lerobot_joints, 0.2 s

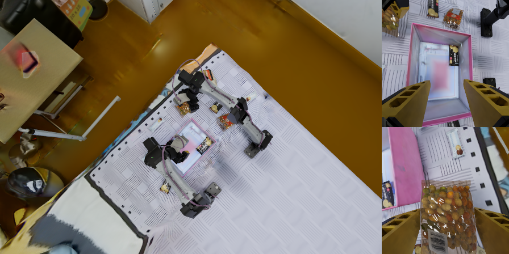R joints 9 148 144 -84 -32 -67, 480 -69 100, -5 52 -85, 97 -19 -17, 85. L joints -3 108 98 -90 33 81, 310 123 184, -19 -53 -83, -96 -7 26, 59. Camera 281 84 1085, 9 -8 -99, -70 -71 0
{"right_j1.pos": 8.6, "right_j2.pos": 147.7, "right_j3.pos": 144.3, "right_j4.pos": -84.4, "right_j5.pos": -31.8, "right_j6.pos": -66.9, "right_grip.pos": 90, "left_j1.pos": -3.5, "left_j2.pos": 108.2, "left_j3.pos": 98.2, "left_j4.pos": -90.4, "left_j5.pos": 32.8, "left_j6.pos": 81.3, "left_grip.pos": 63}

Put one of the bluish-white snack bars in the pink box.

{"right_j1.pos": 9.9, "right_j2.pos": 142.6, "right_j3.pos": 145.0, "right_j4.pos": -84.7, "right_j5.pos": -36.0, "right_j6.pos": -66.2, "right_grip.pos": 79, "left_j1.pos": 2.0, "left_j2.pos": 111.6, "left_j3.pos": 102.5, "left_j4.pos": -90.2, "left_j5.pos": 30.8, "left_j6.pos": 88.5, "left_grip.pos": 63}
